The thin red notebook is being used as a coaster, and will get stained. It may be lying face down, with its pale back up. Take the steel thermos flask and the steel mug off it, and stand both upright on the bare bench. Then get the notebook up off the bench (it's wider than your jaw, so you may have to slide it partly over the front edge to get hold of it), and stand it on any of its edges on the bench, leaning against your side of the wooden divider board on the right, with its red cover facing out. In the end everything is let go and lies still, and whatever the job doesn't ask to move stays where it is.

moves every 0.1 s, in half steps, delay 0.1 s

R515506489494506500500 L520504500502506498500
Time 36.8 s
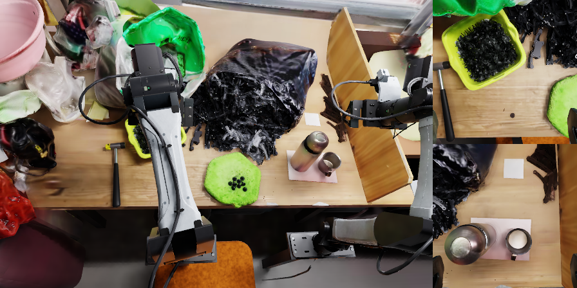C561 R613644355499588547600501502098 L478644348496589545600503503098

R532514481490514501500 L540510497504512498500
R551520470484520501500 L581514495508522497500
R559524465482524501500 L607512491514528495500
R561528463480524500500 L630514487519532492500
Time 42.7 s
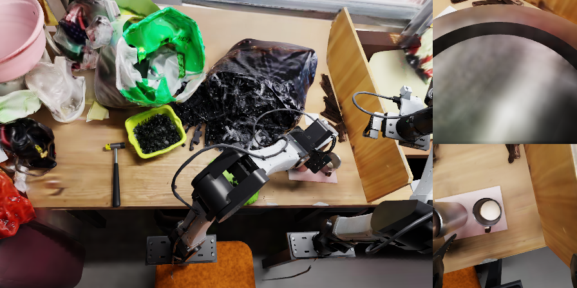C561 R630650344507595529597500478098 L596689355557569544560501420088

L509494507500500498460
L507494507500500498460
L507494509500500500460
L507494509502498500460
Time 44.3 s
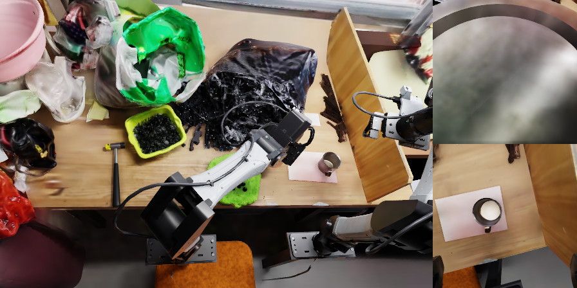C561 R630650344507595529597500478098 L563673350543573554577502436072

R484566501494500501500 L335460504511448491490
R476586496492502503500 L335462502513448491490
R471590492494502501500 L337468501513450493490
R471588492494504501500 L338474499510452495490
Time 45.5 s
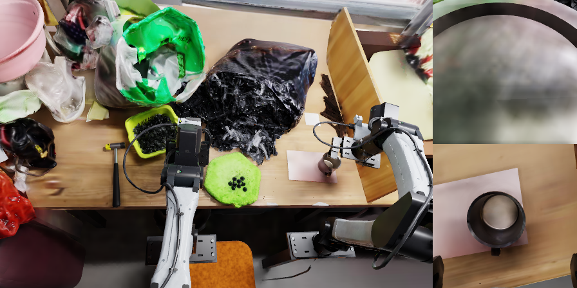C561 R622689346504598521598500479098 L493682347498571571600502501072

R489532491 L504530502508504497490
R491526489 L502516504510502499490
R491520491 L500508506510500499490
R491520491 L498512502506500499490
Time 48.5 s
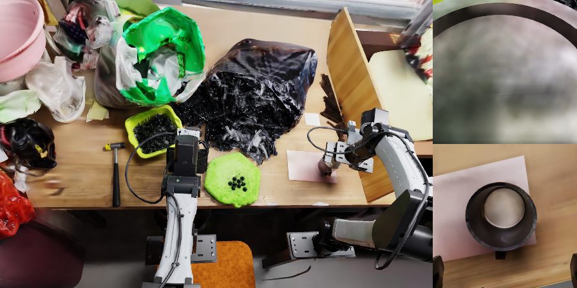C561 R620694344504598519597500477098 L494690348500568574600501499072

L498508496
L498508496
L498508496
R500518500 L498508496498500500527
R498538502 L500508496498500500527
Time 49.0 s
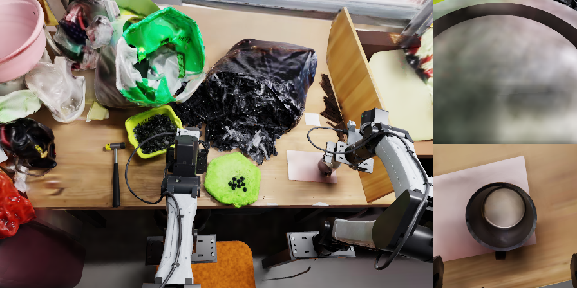C561 R620694345504598519597500477098 L494690348500568574600501499073

R498556500498500500495 L500506496498500500522
R498566500498500502495
R500562502 L500494502
R500556506 L500490502
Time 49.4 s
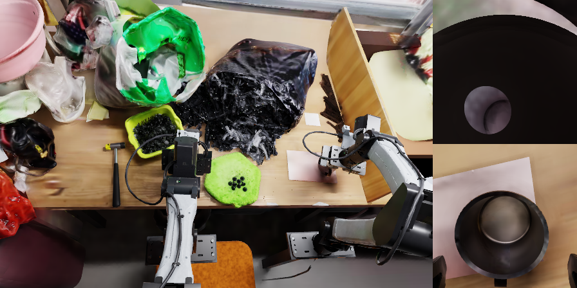C561 R620703346505598521597500477094 L493692347500569573600501499097

R503542514 L501476488
R503534518 L500462476
R502522520 L500430470508500501500
R502514520 L500404470512500501500
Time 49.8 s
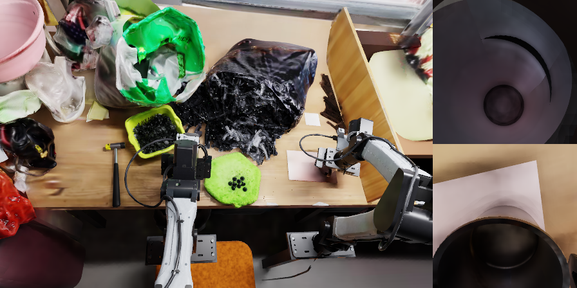C561 R621710348504598520597500477094 L493693342500573568600501499097

R503504516 L501376468516500499500
R503496516 L499364464518500499500
R505490516504500498460 L499368466518500499500
R505488516504500498460 L501378468516500499500
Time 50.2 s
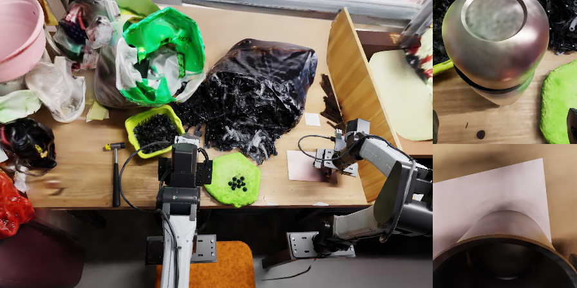C561 R620713349504598517597500477084 L493680333500572569600501498097

R503470516504500498460 L500404476514500499500
R501452514504500498460 L501420484514500499500
R475440510506506499460 L500442494512500499500
R451432508510512497460 L500454498512500499500
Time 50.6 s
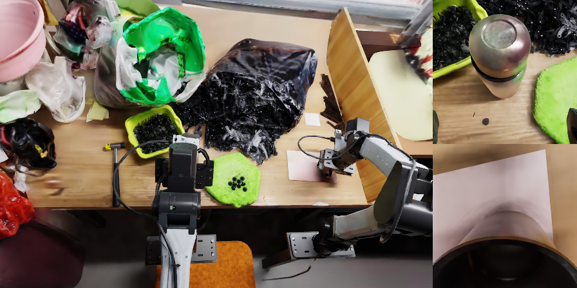C561 R619712347503599514597500477065 L493670329500571570600501498097

R420442497512520497490 L502460500512500499500
R406456490514530497490 L502462500510500499500
R397472479512536499490 L502464500510500499500
R397486463506542500490 L500464500510498499500
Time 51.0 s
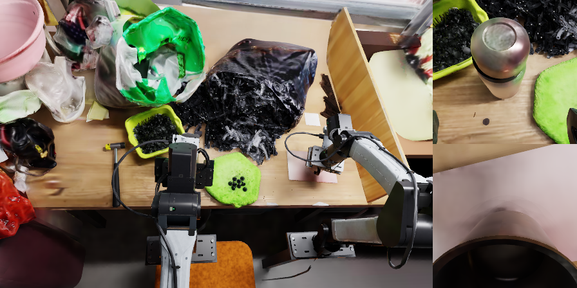C561 R604705346505598518597500476065 L493669328500571571600501498097

R397492457502546500490 L502464502510500499500
R399492460504548498490 L500464502510498499500
R408492466506548499490 L500464502510498499500
R418494475506548499490 L500464502510498499500
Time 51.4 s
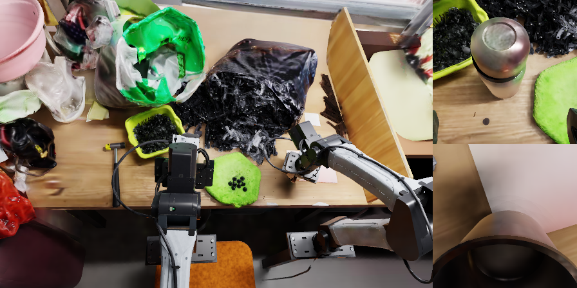C561 R584705338507598516594499465065 L493669328500571571600501498097

R440504493508540501490 L500464502510498499500
R455514506510532503490 L500462502510498499500
R479518512510522501490 L500470500508498501500
R491524509506514499490 L500476500508498501500
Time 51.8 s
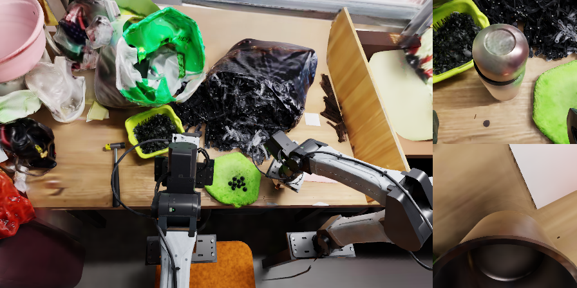C561 R573709334510598515587499451065 L493667329500570572600501498097

R504524504502510496490 L500478500506498499500
R508524501500506496490 L498478500506498499500
R508514503 L498478500506498499500
R506506502 L498478500506498500500
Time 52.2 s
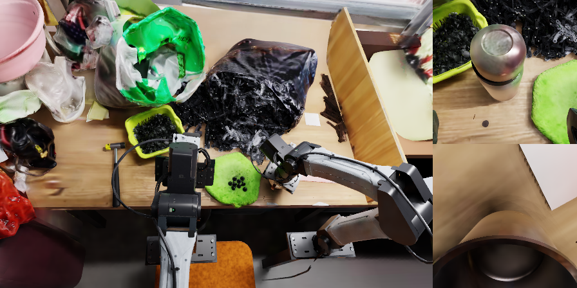C561 R572713334510598516585500447065 L493667328501569572600501498097

R506500504 L498478500506498500500
R506500504 L498478500506498500500
R506500504 L498478500506498500500
R506500504 L498478500506498500500
R506500504 L498478500506498499500
R506500504 L498478500506498499500
R506500504 L498478500506498500500
R504500502 L498478500506498500500
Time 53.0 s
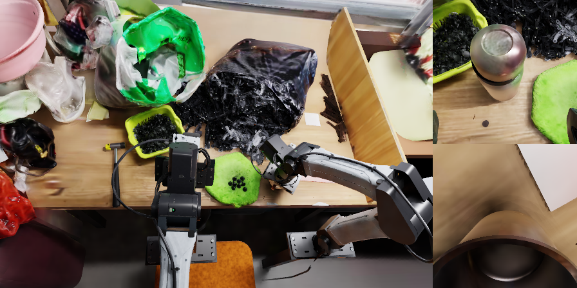C561 R572713334511598516585499447065 L493667328501569572600501498097

L498478500506498500500
L498478500506498499500
L498478500506498499500
L498478500506498500500
L498478500506498500500
L498478500506498500500
L498478500506498500500
L498478500506498499500
L498478500506498499500
L498478500506498500500
L498478500506498500500
L498478500506498500500
L498478500506498499500
L498478500506498499500
L498478500506498500500
R500500500500500500521 L498478500506498500500
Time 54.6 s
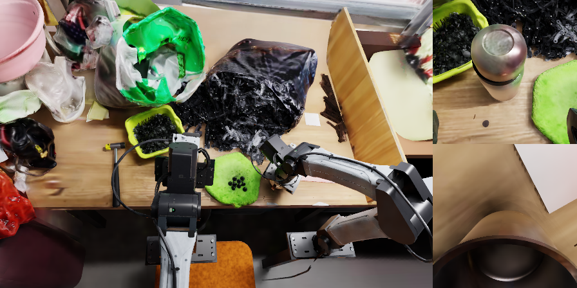C561 R573713334511598516585499447065 L493667328501569572600501498097

R500500500500500500521 L498478500506498500500
R500500500500500500518 L498478500506498500500
L498478500506498499500
L498478500506498499500
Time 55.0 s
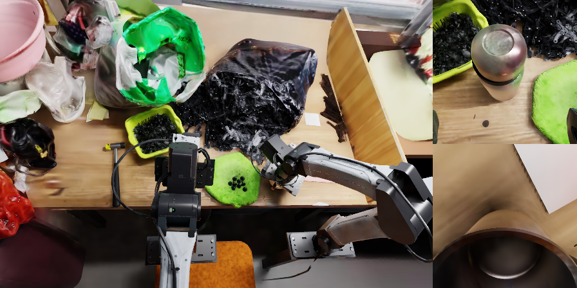C561 R573713334511598517585499447084 L493667328501569572600501498097

L500478500506498500500
R500480500500500500508 L500478500506498500500
R500460500500500500508 L498478500506498500500
R496428506502500502508 L498478500506498499500
R485396517507500507505 L498478500506498499500
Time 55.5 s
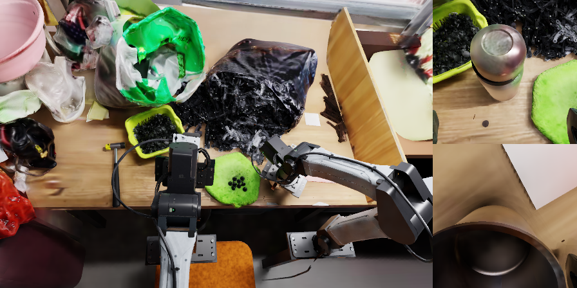C561 R575712332515598513585494447092 L493667328501569572600501498097

R503388534511494511505 L498478500506498500500
R528394544509488511500 L498478500506498500500
R573428560503474508500 L498478500506498500500
R601456571501458508500 L498478500506498500500
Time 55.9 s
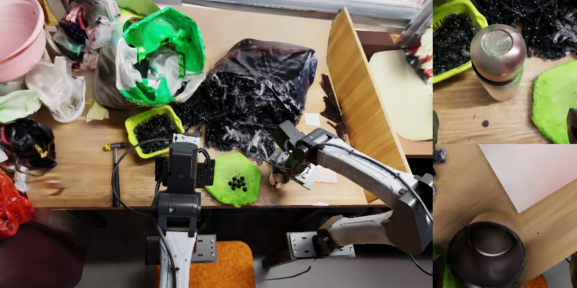C561 R579698336513598514584497445097 L493667328501569572600501498097

R612480577497444508500 L498478500506498499500
R605488585495432508500 L498478500506498499500
R584502601495426510500 L498478500506498500500
R567518614493424509500 L498478500506498500500
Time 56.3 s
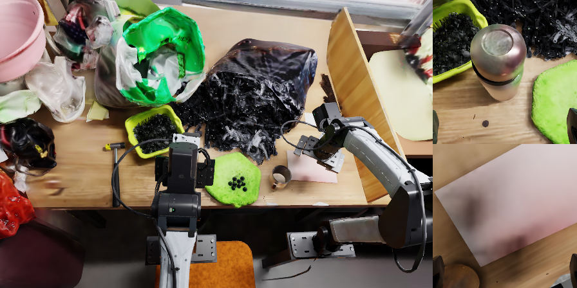C561 R601696349511599513590496456097 L493667328501569572600501498097

R539530614495426510500 L498478500506498500500
R523536612497430510500 L498478500506498499500
R505544585501448510500 L498478500506498499500
R499552564503464508500 L498478500506498500500
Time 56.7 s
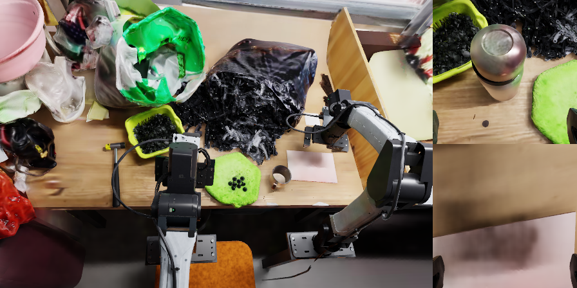C561 R611704365506599509599496484097 L493667328501569572600501498097

R491544537503478508500 L498478500506498500500
R490538523503486508500 L498478500506498500500
R491530511501492508500 L498478500506498500500
R490532501497494508500 L498478500506498499500
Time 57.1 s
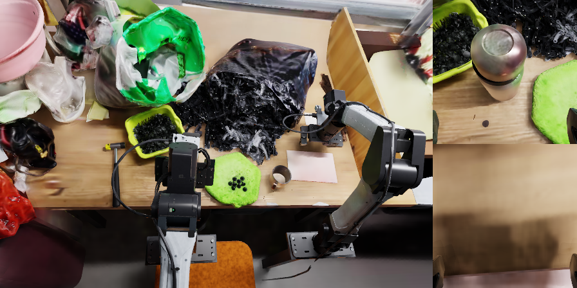C561 R612712372505599512600496493097 L493667328501569572600501498097

R490534495497494508500 L498478500506498499500
R490534495497494508500 L498478500506498500500
R490524495497494508500 L498478500506498500500
R488520495495494508500 L498478500506498500500
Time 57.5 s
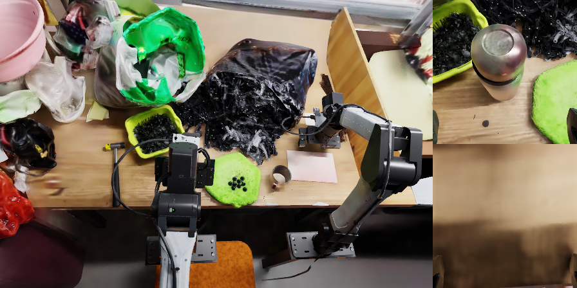C561 R612715373504599513600497494097 L493667328501569572600501498097

R489520493495496508500 L498478500506498499500
R489518493495496508500 L498478500506498499500
R489518491495496508500 L498478500506498500500
R491518491496496506500 L500478500506498500500
R491518491496496506500 L500478500506498500500
R491518491496496506500 L498478500506498500500
R489518491495496508500 L498478500506498499500
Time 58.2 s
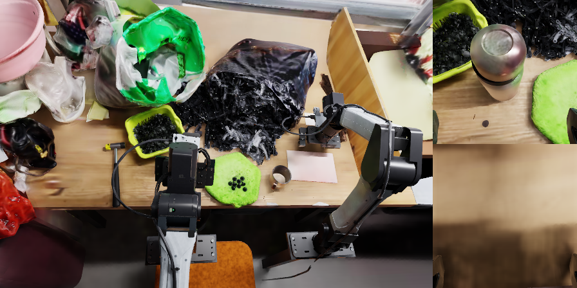C561 R612715373503599513600497494097 L493667328501569572600501498097

R489518491495496508500 L498478500506498499500
R489518493496496506500 L498478500506498500500
R489518493496494506500 L498478500506498500500
R491518491496496506500 L498478500506498500500
R491518491496496506500 L498478500506498500500
R491518491496496506500 L498478500506498499500
R491518491496496506500 L498478500506498499500
R489518491496496506500 L498478500506498500500
R489518491496496506500 L498478500506498500500
R491518491496496506500 L498478500506498500500
R491518491496496506500 L498478500506498499500
R491518491496496506500 L498478500506498499500
R491518491496496506500 L498478500506498500500
R491518491496496506500 L498478500506498500500
R489518491496496506500 L498478500506498500500
R489518491496496506500 L498478500506498500500
R489516485496496506500 L498478500506498499500
R490514479496496506500 L498482500506498499500
R491514469494496505500 L500486500
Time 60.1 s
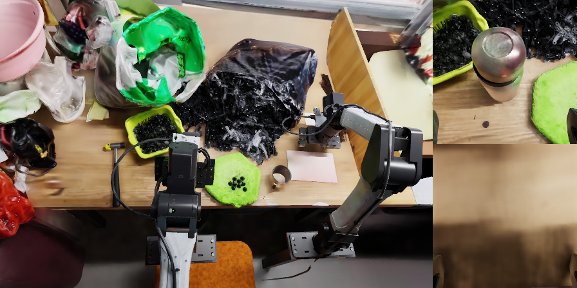C561 R612715373503599513600498494097 L493666328501569572600501498097

R489512461492496505500 L498486500
R490512451490496505500 L498488500
R492512449490496505500 L498488500
R498512450490494503500 L498488500
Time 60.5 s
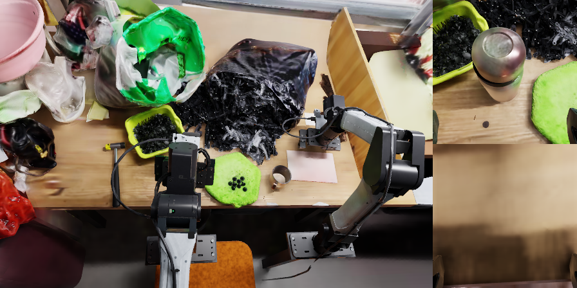C561 R611715370503599514600498494097 L493666328501569573600501498097

R506510452490494499500 L498488500
R508510450490494499500 L498488502
R512510449490494499500 L498488502
R512510447492496499500 L500488500
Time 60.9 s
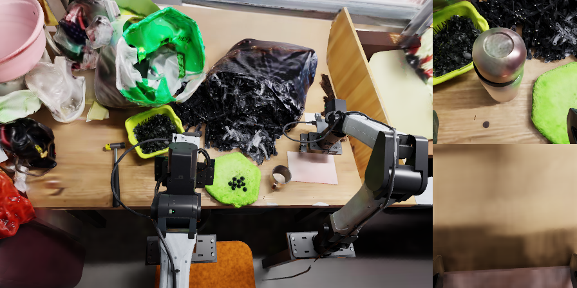C561 R612715366503599513600498494097 L493666328501569573600501498097

R512510447492496501500 L500488500
R512512447490496501500 L500488500
R512510449490496501500 L500488502
R510510447490496501500 L500488502
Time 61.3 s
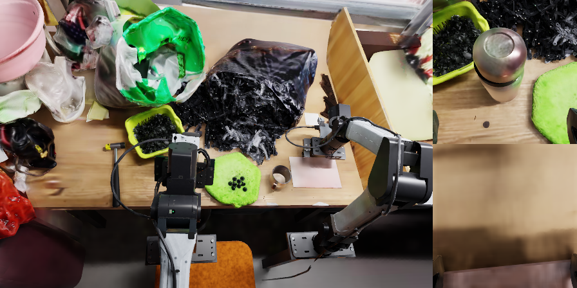C561 R614715361503599513600497495097 L493666328501569573600501498097

R510510447490496501500 L500488502
R506510456492496501500 L500488502
R505510458492494501500 L500490502
R503510458492494501500 L500488502
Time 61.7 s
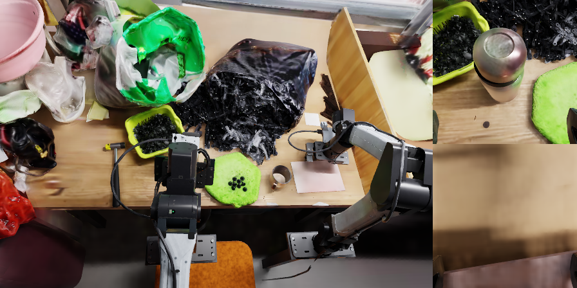C561 R615715357503599512600497494097 L493666328501568573600501498097

R505510458492494501500 L500492500
R503510464492494501500 L500492500
R503510466492496501500 L500494500
R503510464490496501500 L500494500
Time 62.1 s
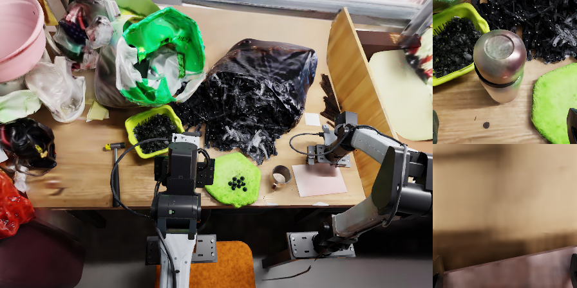C561 R616715354503599512600497494097 L493665328501568573600501498097

R505510460490496501500 L500494500
R503510464492496501500 L500494500
R503510468492496501500 L500494500
R500510472492494501500 L500494500
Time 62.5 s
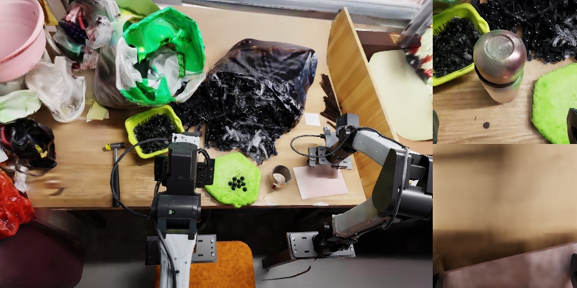C561 R617715352503599512600497494098 L493665328501568573600501498097

R500510474492494501500 L500494500
R500510474492494501500 L500494502
R500510476492496501500 L498494502
R498510476492496501500 L500494500
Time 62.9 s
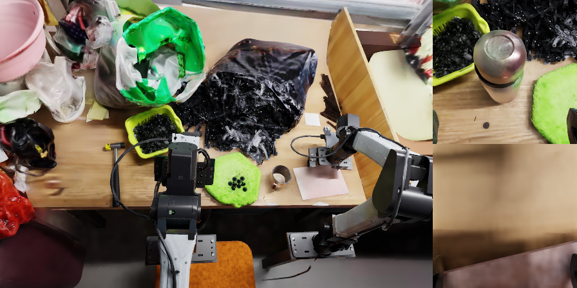C561 R617715352503599512600497494098 L493665328501568573600501498097

R498510478492496501500 L500494500
R498510478492496501500 L500496500
R498510478492496501500 L500496500
R498510480492496501500
R498510480492496501500 L498496500
R498510480492496501500 L500496500
R498510480492496501500 L500496500
R498508480492496501500 L500496500
R498510480492496501500 L500496500
R498510480492496501500 L500496500
R498510480492496501500
R498510480492496501500 L498496500
R498510480492496501500 L498496500
R498510480492496501500
R498510480492496501500 L500496500
R498510480492496501500 L500496500
R498510480492496501500
R498510480492496501500
R498510480492496501500
R498510478492496501500
R498510480492496501500
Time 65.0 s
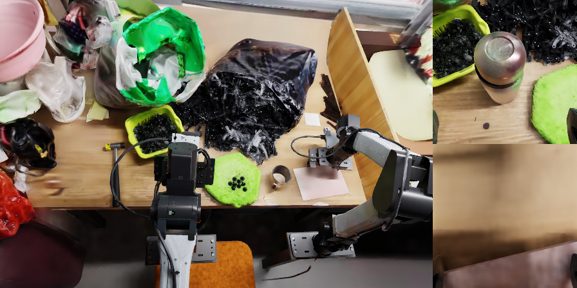C561 R617715352503599512600497495098 L493665328501567574600501498097

R498510480492496501500
R498510480492496501500
R499498490494494503500
R498488500493492507500
R493482509495484508500
R485476531501478508500
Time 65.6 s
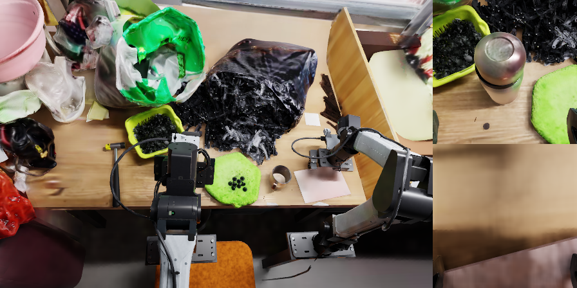C561 R617715349502600508600498496098 L493665328501567574600501498097

R474474546505470506500
R466476551507466507500
R466480545507470507500
R471490536507476507500
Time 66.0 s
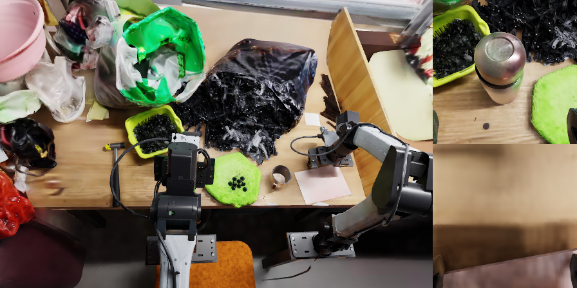C561 R616714352502600507600498507098 L493665328501567574600501499097

R475498532507482509500
R478496528505486508500
R480500526507490509500
R482500529509492507500
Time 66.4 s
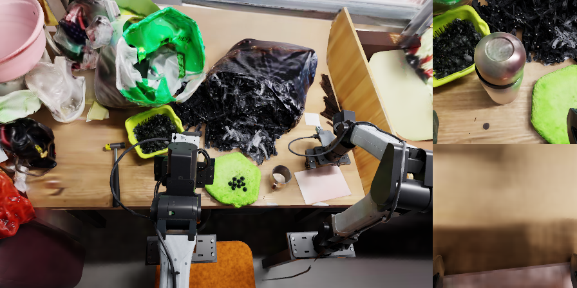C561 R615715353501600505599498514098 L493665328501567574600501499097

R482502525507494507500
R481510516503494508500
R481514512503494508500
R481514512503494508500
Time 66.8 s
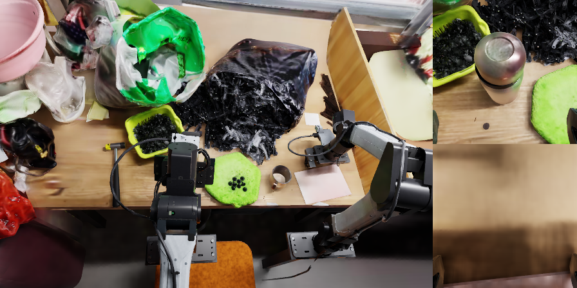C561 R615715354501600508599498515098 L493665328501567574600501499097

R481514510501496508500
R481514510501498508500
R481514508501498508500
R481514508501498508500
R481514508501498508500
R481514508501498508500
R481514508501498508500
R481514508501498508500
R482514504501498510500
R484514499501498512500
R485514493499498514500
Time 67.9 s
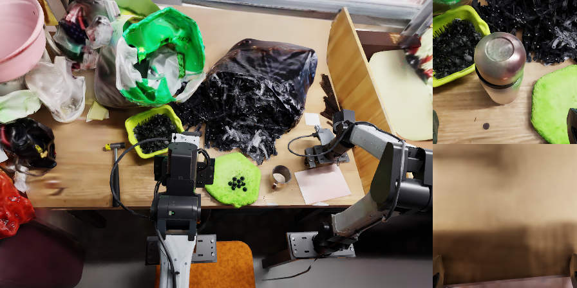C561 R615716355501600509599498517098 L493665328501567574600501499097

R485512487499498514500
R488512481497496512500
R488510473497496510500
R489510465495496510500
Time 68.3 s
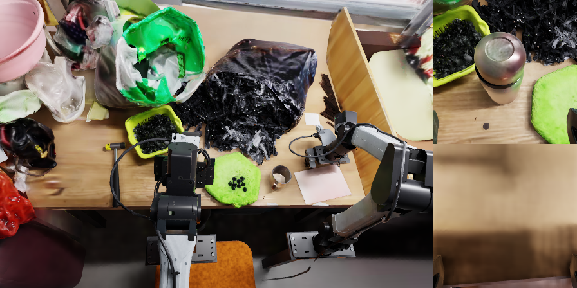C561 R615716355498599510599500516098 L493665328501567574600501499097

R491510461495496510500
R493510461493498509500
R495510463493500509500
R499510466493510507500
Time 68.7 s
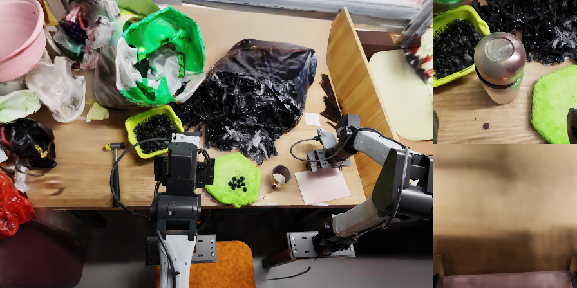C561 R615716351498599511598500518098 L493665328501567574600501499097

R501510464493520507500
R503510464493526507500
R507510464494532505500
R509510467494536505500
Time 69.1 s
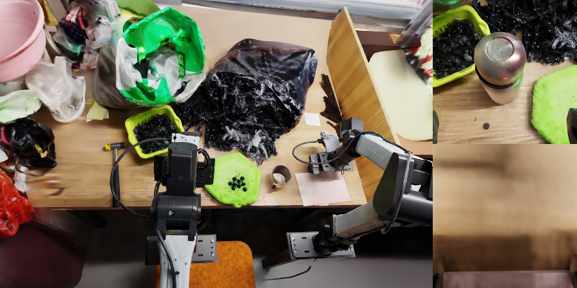C561 R617716348498599511599500512098 L493665328501567574600501499097

R509510465492536505500
R509510465492536505500
R509510463492536503500
R509510461492536503500
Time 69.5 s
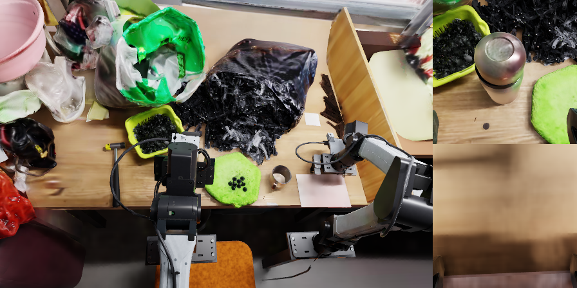C561 R619716346499599512600501497098 L493665328501567574600501499097

R509510461492536503500
R507510460492536503500
R505510460492534503500
R501510466492526503500
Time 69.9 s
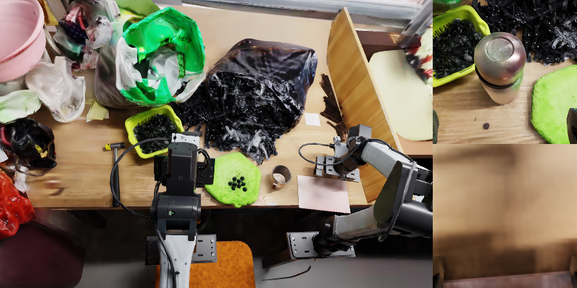C561 R621716342502599511598500483098 L493665328501567574600501499097

R501510466492524503500
R501510466492524503500
R501510464492524503500
R501510464490524503500
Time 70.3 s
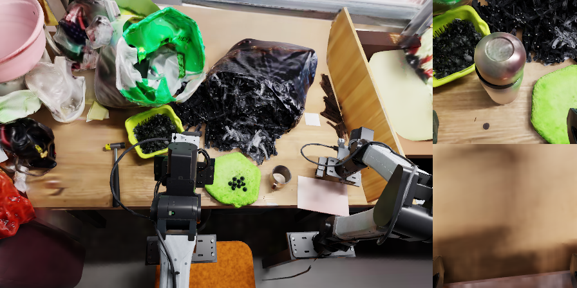C561 R622716340503599511596500473098 L493665328501567574600501499097

R501510464490522503500
R499508468490518503500
R498508472492512503500
R496508476492508503500
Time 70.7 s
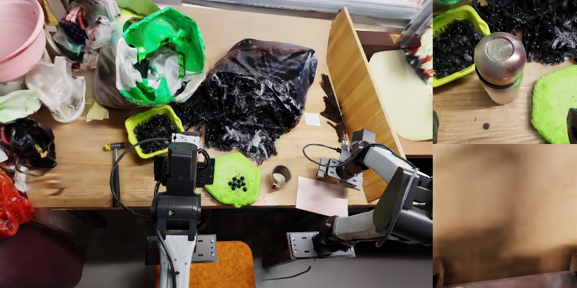C561 R623716338504599510594500465098 L493665328501567574600501499097

R496510478492506501500
R496508478492506501500
R496508478492506503500
R496508480492504503500
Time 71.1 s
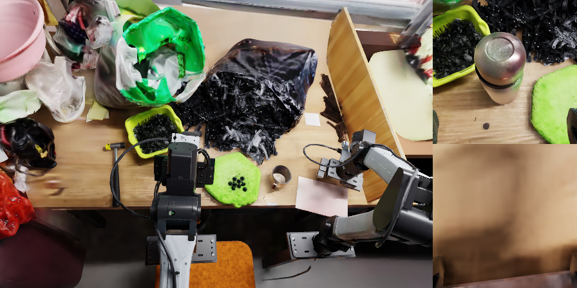C561 R623716338504599510593500464098 L493665328501567574600501499097

R496508480492504501500
R499508494492504501500
R503506510492504503500
R505488516492504501500
R506470523494504501500
R503434512502512500500
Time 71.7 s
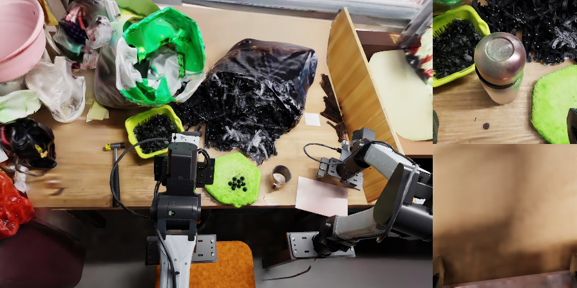C561 R623716337502600505593500463098 L493665328501567574600501499097

R501400510510518499500
R499382490520542496484
R500376474529564492484
R496388450531584494477
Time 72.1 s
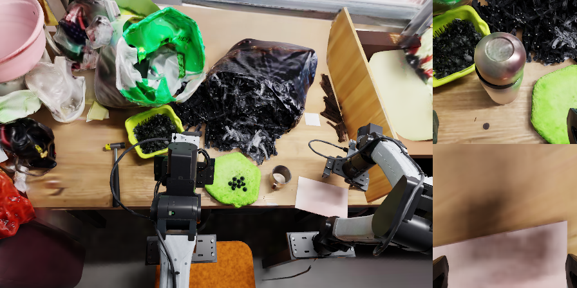C561 R622704331502600501589499453087 L493665328501567574600501499097

R493398435533594495485
R497422434528600500479
R501442434522604504486
R507466444511604511489
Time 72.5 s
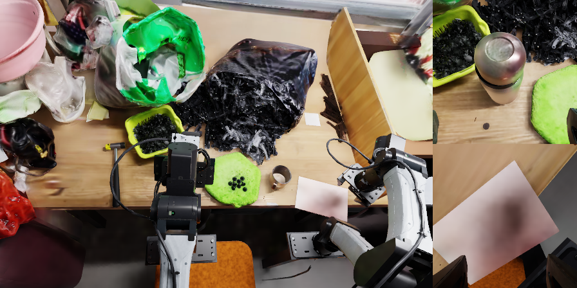C561 R620690317507599510559504419058 L493665328501567574600501499097

R510480453507602515495
R517490465504600518500
R518496473504596522500
R522502480502592528500
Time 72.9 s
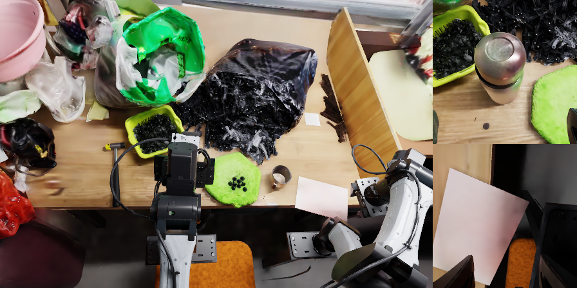C561 R623689307506600506508505400051 L493665328501567574600501499097

R525508484501590532500
R527512488501588536500
R529512492503586534500
R528510500503584536500
